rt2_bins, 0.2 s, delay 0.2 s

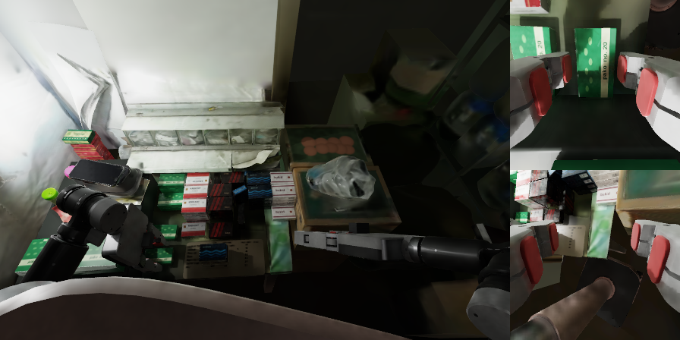R 351 -102 209, 28 51 -82, 32 -85 -42, 106. L 245 390 25, 3 -9 -100, -97 -23 -1, 70. Base. Head 12 54. Camera 79 17 878, 56 12 -82, 21 -98 0

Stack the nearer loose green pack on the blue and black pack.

0 128 128 128 128 128 128 0 129 128 128 128 128 128 147 128 128 128 128 128
